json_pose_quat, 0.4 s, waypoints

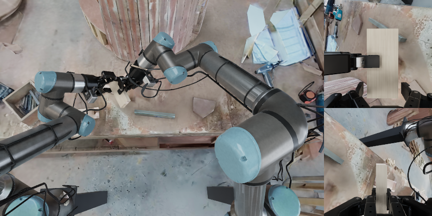R 478 148 176, -32 63 -71, -32 63 71, 21. L 518 185 166, 32 -63 -71, -32 63 -71, 76. Camera 78 0 985, 36 -3 -93, -4 -100 2
{"right": {"position": [0.478, 0.148, 0.176], "rotation": [0.089, 0.214, -0.898, -0.373], "gripper": 0.021}, "left": {"position": [0.518, 0.185, 0.166], "rotation": [0.090, -0.213, 0.899, -0.372], "gripper": 0.076}}

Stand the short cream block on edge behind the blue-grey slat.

{"right": {"rotation": [0.089, 0.214, -0.899, -0.373], "gripper": 0.000}, "left": {"position": [0.506, 0.211, 0.191], "rotation": [0.086, -0.219, 0.899, -0.369], "gripper": 0.087}}
